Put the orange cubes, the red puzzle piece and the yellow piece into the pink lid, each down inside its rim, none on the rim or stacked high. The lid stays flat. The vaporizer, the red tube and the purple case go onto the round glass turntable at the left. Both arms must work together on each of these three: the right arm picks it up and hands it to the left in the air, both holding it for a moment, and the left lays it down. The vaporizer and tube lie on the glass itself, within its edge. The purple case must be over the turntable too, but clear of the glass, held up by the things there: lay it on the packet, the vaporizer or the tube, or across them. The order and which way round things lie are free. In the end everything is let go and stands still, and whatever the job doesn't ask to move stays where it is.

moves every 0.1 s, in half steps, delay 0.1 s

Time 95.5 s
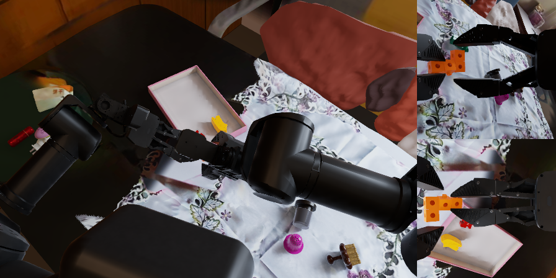C555 R499683368475581553540458582057e581620291 L493685369585551485460543419019e389664315

R529484479e526478482 L458510526
R540476473e535472472 L446516542496492501490
R544472472 L446516548494486502490
R545474469 L453516552489478505490
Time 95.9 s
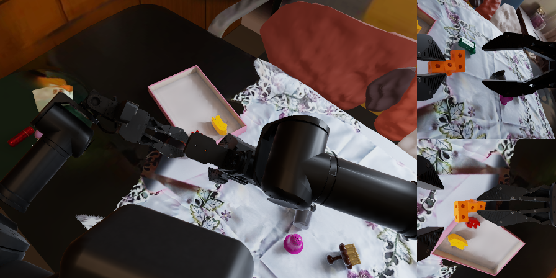C555 R505680364475581553539459582058e586617287 L486687375586550487463542417019e388663315

R545472469 L459516559486472509490
R543472470 L469514564484468509490
R541472471 L477512568483468507490
R524484484 L486510569485468507490
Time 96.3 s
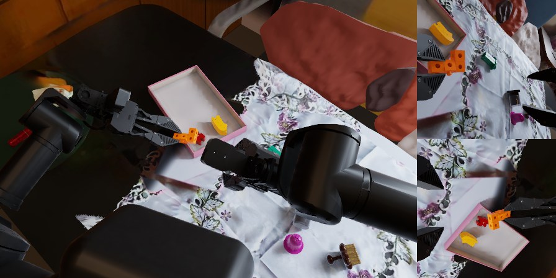C555 R513675357475581553539458582058e593613279 L479690387584554498478531407019e386662315

R510492497 L491508572485468507490
L496508570485468507490
L501510571485468507490
Re501484502 L504512568483468507490
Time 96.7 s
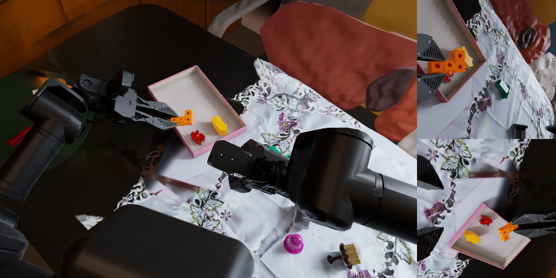C555 R515674356475581553540458582058e595612277 L476692401580558511499520402019e389661319

Re501484502 L506512567483468507490
R507500502 L508516567485470507490
L510522566485470507490
L511530562483468507490
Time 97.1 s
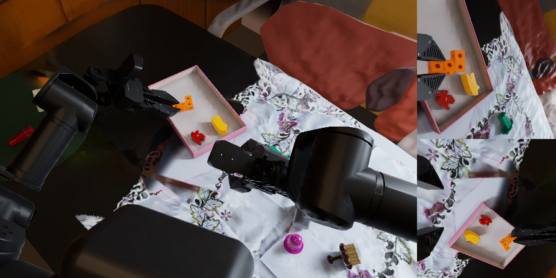C555 R515673356475581553539458582058e595611277 L477695415574564522521509403019e396660325

L513534557485470507490
L510524533491482505490
L510526520495490504490
L510534518497492503490
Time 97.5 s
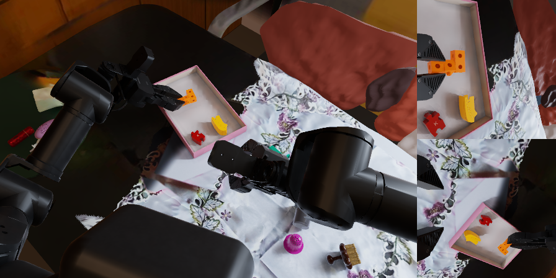C555 R515673356475581553539458582058e595610277 L479700425567569528537502407019e405660329

L513538515494494502490
L507528510
L507522508
Re499488504 L506522505
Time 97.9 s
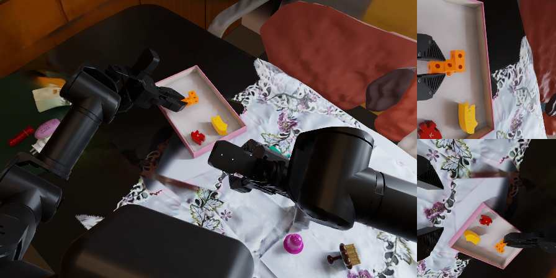C555 R515673356475581553539458582058e595610277 L481706427565570529540500408019e409659331

Re499488504 L507520502
L505516503
L504514501
L504514501
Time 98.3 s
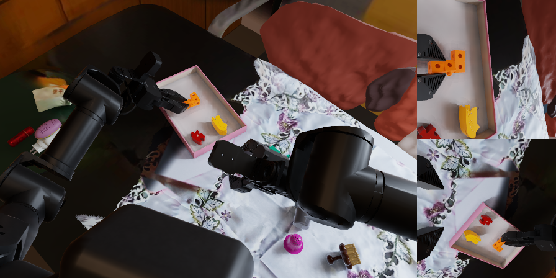C555 R515673356475581553539458582058e595609277 L482708428565570529540500408019e410659331

L504516501
L504516501
L502510501
L502506501
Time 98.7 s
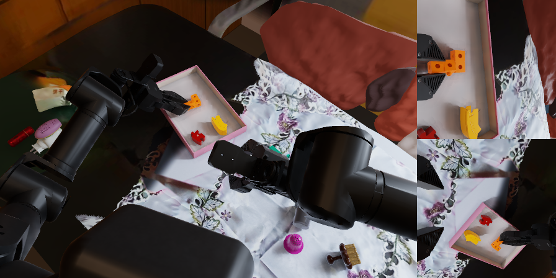C555 R515673356475581553539458582059e595609277 L483711428565570529540500408019e411660331

L502502499
hold
hold
L498506501
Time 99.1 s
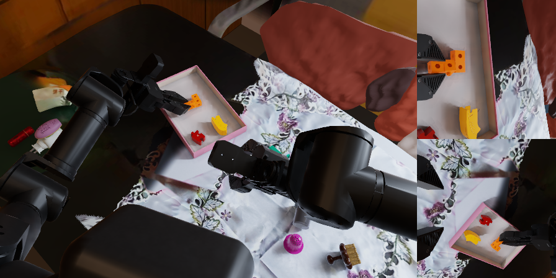C555 R515673356475581553539458582059e595609277 L483710428566570529540500408019e411660331

L500504500
hold
hold
hold
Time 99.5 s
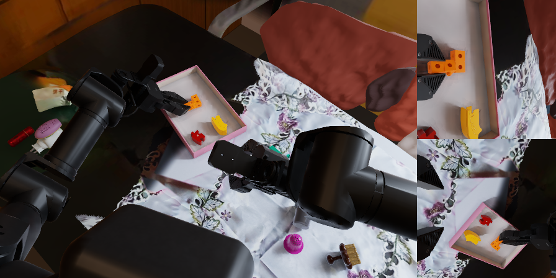C555 R515673356475581553539458582059e595609277 L483711428565570529540500408019e412660331

hold
L500500500500498500524
L500500500500498500524
L499498498500500500521
L498498499500500500509
L488470495
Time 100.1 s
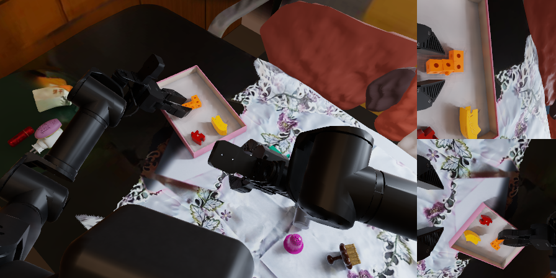C555 R515673356475581553539458582059e595609277 L483711428565570529540501408040e411660331

L477444492
L469412493
L467402487
L479436494
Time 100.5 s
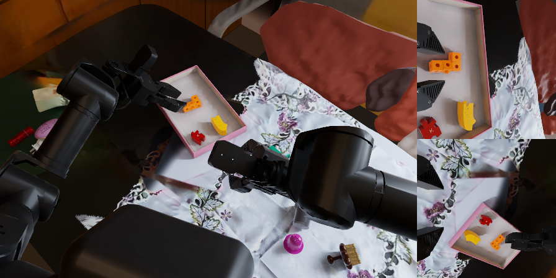C555 R515673356475581553539458582059e595609277 L479699426565571528540500409041e407659331

L494478500
hold
hold
hold
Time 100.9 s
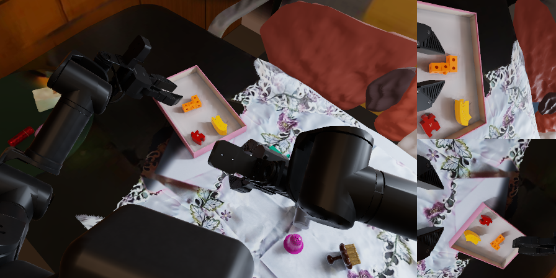C555 R515673356475581553539458582059e595609277 L477693426565570529541501409041e404658331

hold
hold
hold
hold
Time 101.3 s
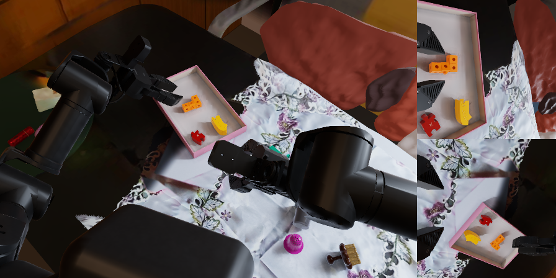C555 R515673356475581553539458582059e595609277 L477694426565570529541501409041e404658331

hold
hold
hold
hold
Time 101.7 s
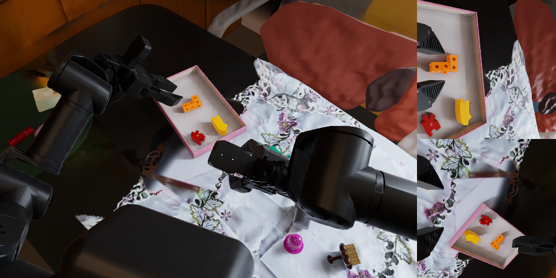C555 R515673356475581553539458582059e595609277 L477694426565570529541500409041e404658331

hold
hold
hold
hold
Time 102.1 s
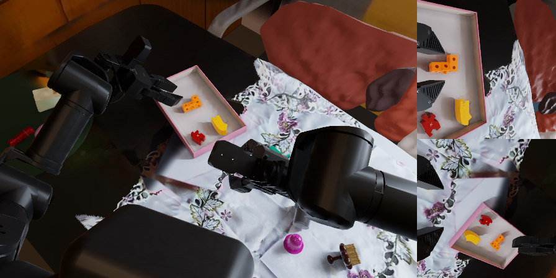C555 R515673356475581553539458582059e595609277 L477694426565570529541500409041e404658331

done
